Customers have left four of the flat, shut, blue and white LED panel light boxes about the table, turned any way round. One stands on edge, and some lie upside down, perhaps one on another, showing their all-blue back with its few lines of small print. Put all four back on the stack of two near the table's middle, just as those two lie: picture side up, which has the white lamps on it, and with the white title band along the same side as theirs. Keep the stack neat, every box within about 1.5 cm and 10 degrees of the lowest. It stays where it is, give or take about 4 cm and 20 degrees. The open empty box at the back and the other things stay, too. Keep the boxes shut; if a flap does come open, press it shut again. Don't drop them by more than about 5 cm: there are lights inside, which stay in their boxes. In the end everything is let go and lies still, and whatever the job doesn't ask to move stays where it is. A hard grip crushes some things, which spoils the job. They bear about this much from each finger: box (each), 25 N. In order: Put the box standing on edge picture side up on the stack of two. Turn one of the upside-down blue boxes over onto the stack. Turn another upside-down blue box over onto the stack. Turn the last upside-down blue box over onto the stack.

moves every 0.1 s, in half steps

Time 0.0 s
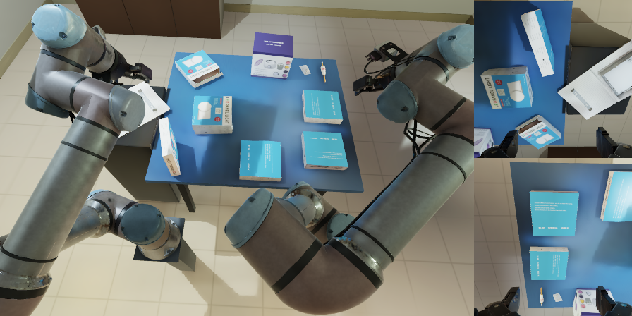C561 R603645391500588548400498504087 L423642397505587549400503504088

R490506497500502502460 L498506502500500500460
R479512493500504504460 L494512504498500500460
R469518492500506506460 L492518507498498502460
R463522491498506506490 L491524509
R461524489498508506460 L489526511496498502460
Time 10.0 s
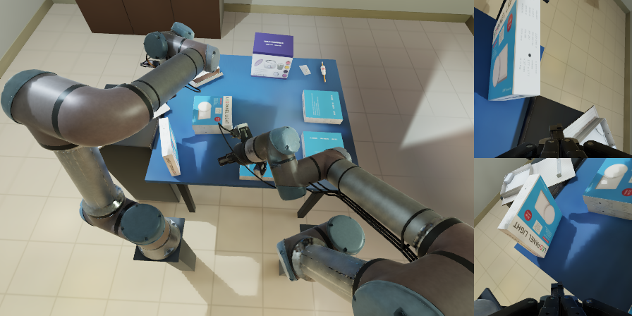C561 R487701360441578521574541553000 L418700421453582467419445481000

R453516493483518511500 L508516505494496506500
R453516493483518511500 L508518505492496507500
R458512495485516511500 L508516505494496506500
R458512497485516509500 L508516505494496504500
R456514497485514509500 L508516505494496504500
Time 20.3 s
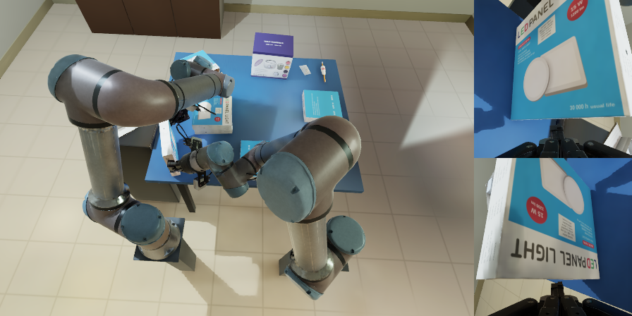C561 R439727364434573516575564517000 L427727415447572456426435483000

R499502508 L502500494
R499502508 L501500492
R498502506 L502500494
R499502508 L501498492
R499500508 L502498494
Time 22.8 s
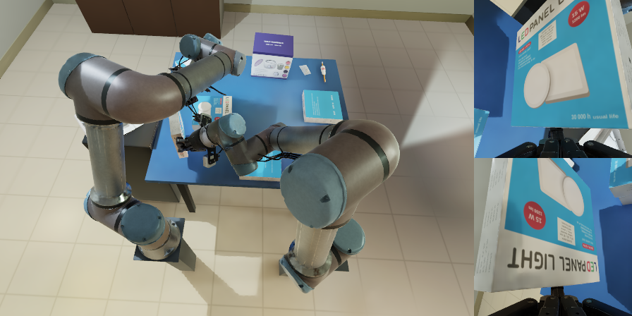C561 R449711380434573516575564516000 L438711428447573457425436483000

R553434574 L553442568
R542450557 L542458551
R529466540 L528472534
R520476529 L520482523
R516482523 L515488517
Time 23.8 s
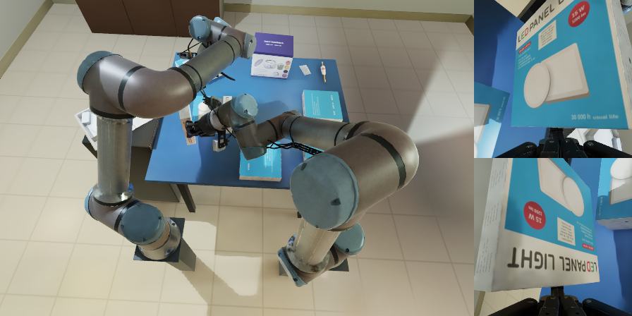C561 R456704390434573516575564516000 L445703438447573457425436483000

R505490510 L506496506
R505490510 L504496504
R507492510502500500500 L504498504498498498500
R507492510 L504498504
R507492510 L504498504
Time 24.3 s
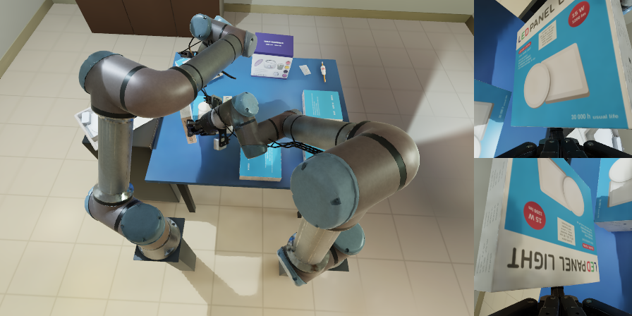C561 R457703391434573516575564516000 L446703439447573457425436483000

R507492510504500498500 L502500504
R505492510 L500500504
R505492510 L500500504
R507494510 L500500504498498498500
R507494510502498498500 L500498504
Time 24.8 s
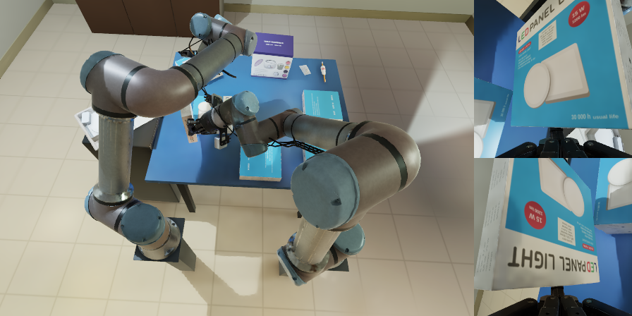C561 R458703392434574516575563517000 L446702439448573456425436483000

R507494510 L500498504
R505494508
R502494506
R500494504
R500494504
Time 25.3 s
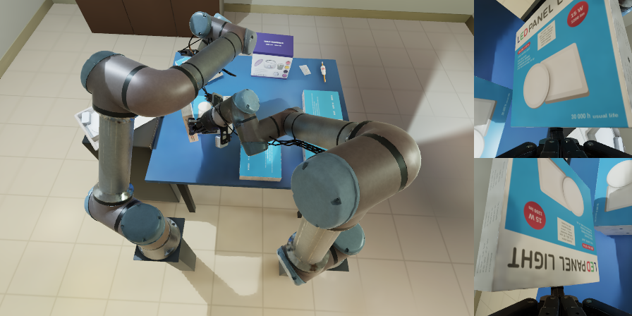C561 R458703393435574515576563518000 L446702440449573456425437482000

R500494504
R500494502
R500494502
R500494502
R505492508502498498500 L502502502500496498500
R511492511504496496500 L504500504500494494500
R517492517505492492500 L505500508501492490500
R521492521505490490500 L505502510503488488500
R524494522505490488500 L503502512503488486500
R521494521505490488500 L503502510503488488500
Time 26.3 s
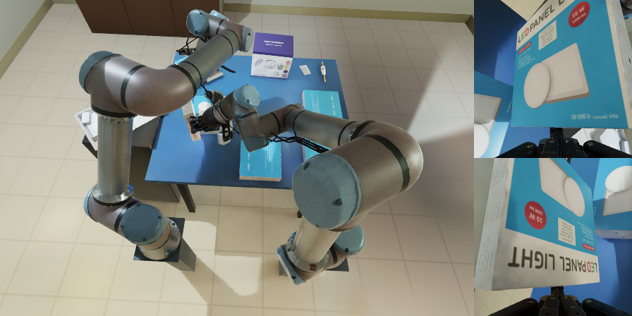C561 R461702394437577514578559522000 L447702441454576455423440478000

R521494521505490488500 L501502510503488488500
R519494521507490487500 L501502508503488488500
R519494519507488487500 L498500506503488488500
R517494517507488489500 L498500504503488488500
R515494517505490490500 L498500504503490488500
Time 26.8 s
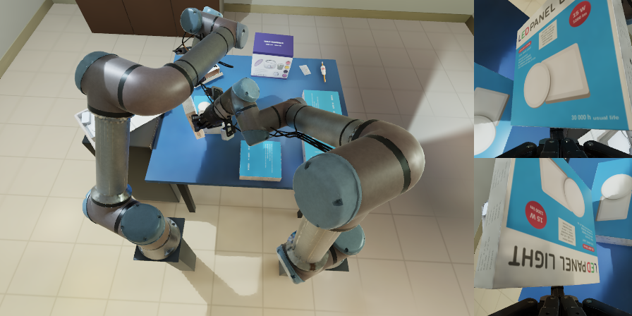C561 R463703397442580512580554528000 L447703443461580454421446472000

R515494515505490490500 L498498504503490488500
R513494513505492492500 L498498502503492490500
R511496511505494492500 L498500502501492492500
R509496511506494494500 L500500500501492492500
R509496511506494494500 L500500500501494492500
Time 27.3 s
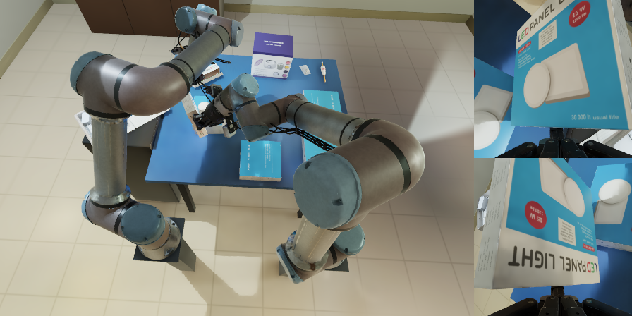C561 R465703398445583511581549532000 L447703444467582454419450468000

R509496509504494494500 L500500500502494494500
R507496510504494496500 L500500500502494494500
R507498510504496496500 L500500500502494494500
R507498510504496496500 L498500500502494494500
R507498510504496496500 L498500500502494494500
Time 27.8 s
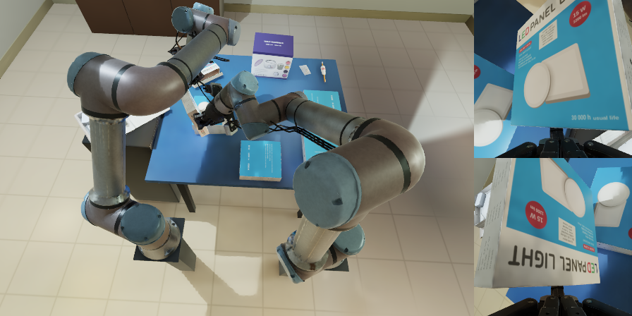C561 R466703399447584510581547535000 L447703444471584454419453465000

R507500510504496496500 L498500500502494494500
R507500510504496496500 L500500500502496494500
R507500510504496496500 L500500500502496494500
R507500510504496494500 L500500500502496496500
R507498510504496494500 L500500498502496496500
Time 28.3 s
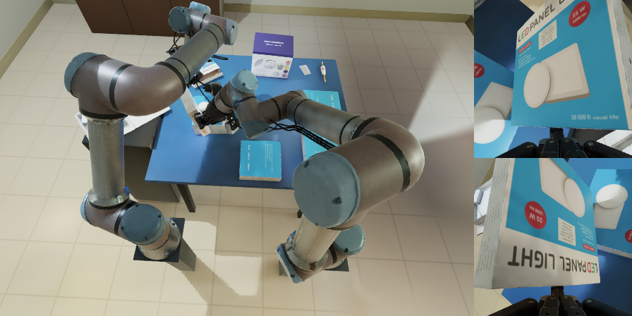C561 R467703400449585510581544537000 L446703444475585454418456463000

R505498508504496496500 L500498498502496496500
R502498506
R502498506
R500496504
R500496504
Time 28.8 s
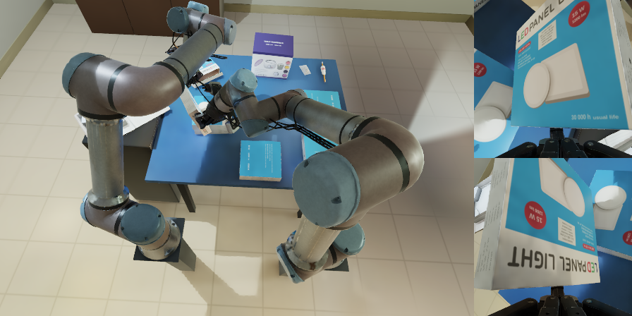C561 R468703400450586510582543539000 L446703444476586455418457461000

R500496504
R500496504
R500496504
R500496504
R505496508504496496500 L500502498500496496500
R507498512506494494500 L498502500501492492500
R515500517507488487500 L498504502505486488500
R520502523511482483500 L496506504509482481500
R524504524513480479500 L496506504511478479500
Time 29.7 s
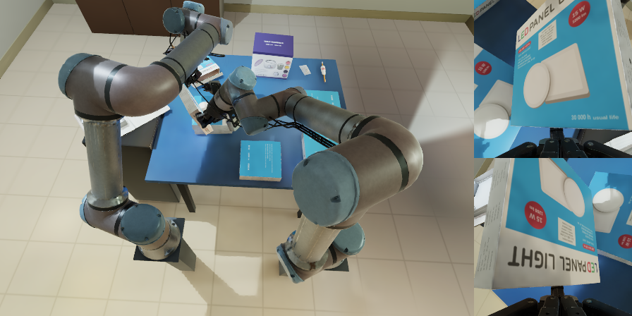C561 R470704402454588510582538544000 L446704445482588456419462456000

R526504526515478479500 L496508504511478479500
R526504526515478479500 L498508504511478479500
R522504525513480481500 L498506504511480481500
R520504525513482483500 L498506504511482481500
R518504523511484485500 L498506502511482483500
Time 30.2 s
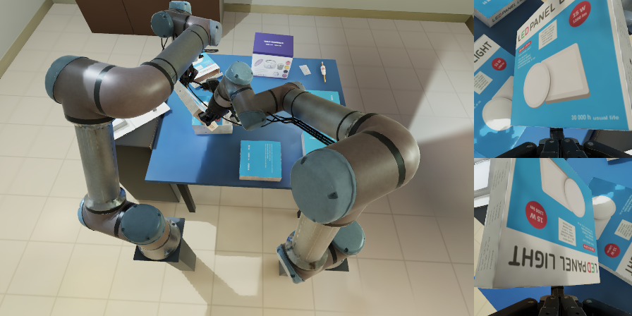C561 R474705405462592511580526554000 L446705446496592460420473446000

R516504521511484487500 L498506502509484485500
R515502519511486489500 L500504502509486487500
R513502517509488489500 L500504502507488487500
R511502515509488491500 L500504500507488489500
R509500513507490491500 L500502500505490492500
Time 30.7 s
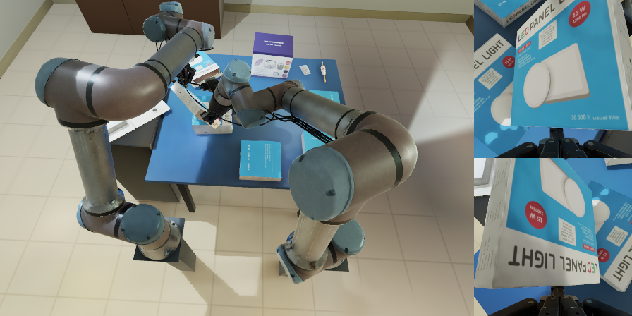C561 R476706408467594513577519561000 L445706446505593465423481439000

R507500512508492493500 L500502500505492492500
R507500512508492493500 L500502500506492494500
R505500512506492496500 L500502500506492494500
R505500510506492496500 L500502500504492494500
R503498510506494496500 L500502500504494494500
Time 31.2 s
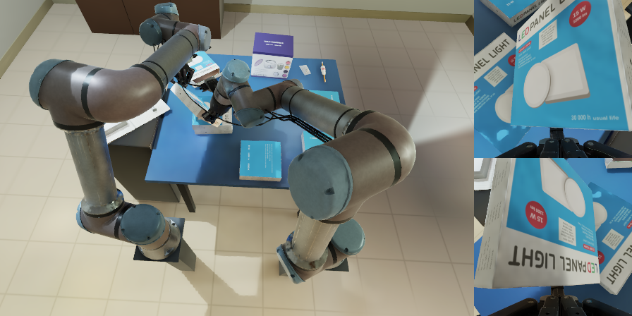C561 R477706409470594514575514565000 L445706447509594468425485435000

R505498510506494496500 L500502500504494494500
R505498510506494496500 L500502500504494494500
R503498508506494496500 L500500498504494496500
R503498508506494496500 L500500500504494496500
R503498508506496498500 L500500500504496496500
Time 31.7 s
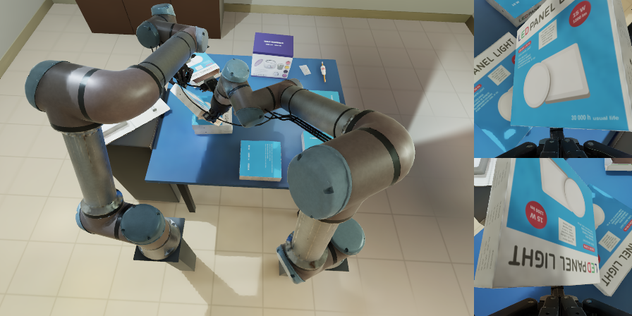C561 R478707410472595515573511567000 L445707447512595470427488433000

R503498508506496498500 L502500500504496496500
R503498508506496498500 L500502500504496496500
R503500508504496498500 L502502500504496494500
R503500508504494496500 L502502498502494494500
R502500506504494496500 L502500498502496496500
